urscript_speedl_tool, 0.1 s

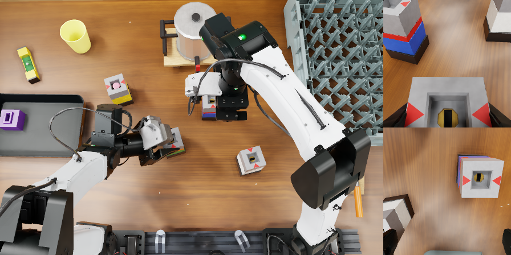R 77 716 294, -4 100 -1, -3 1 100, 91. L -59 818 225, 83 50 24, 28 0 -96, 52. Camera 898, -1 95 30, 100 1 0

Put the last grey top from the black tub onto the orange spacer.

speedl(in_tool([0.000, 0.000, 0.000, 0.00, 0.00, 0.00]), a=5) # right
rq_move(6) # right
speedl(in_tool([-0.002, -0.004, 0.000, -0.02, -0.05, -0.06]), a=5) # left
rq_move(140) # left
